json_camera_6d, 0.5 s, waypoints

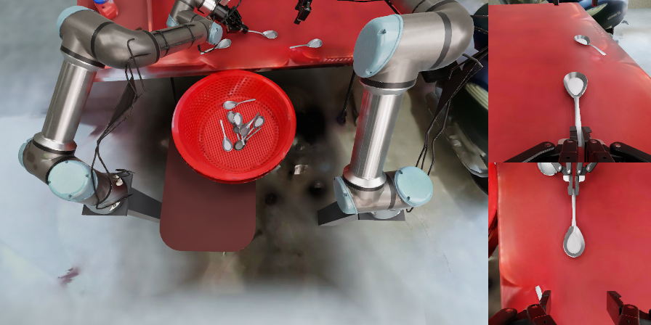R 214 -591 1076, -25 26 93, 11 -95 30, 66. L 3 -583 1174, 77 27 58, -11 95 -30, 8. Camera 977, -1 -30 -95
{"right": {"position": [0.214, -0.591, 1.076], "rotation": [-0.963, -0.175, -0.204, 0.110, -0.949, 0.295], "gripper": 0.066}, "left": {"position": [0.003, -0.583, 1.174], "rotation": [0.626, -0.167, -0.762, -0.106, 0.949, -0.295], "gripper": 0.008}}

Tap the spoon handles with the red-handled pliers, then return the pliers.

{"right": {"position": [0.214, -0.591, 1.076], "rotation": [-0.963, -0.175, -0.203, 0.110, -0.949, 0.295], "gripper": 0.066}, "left": {"position": [0.002, -0.582, 1.174], "rotation": [0.626, -0.167, -0.762, -0.106, 0.949, -0.296], "gripper": 0.030}}
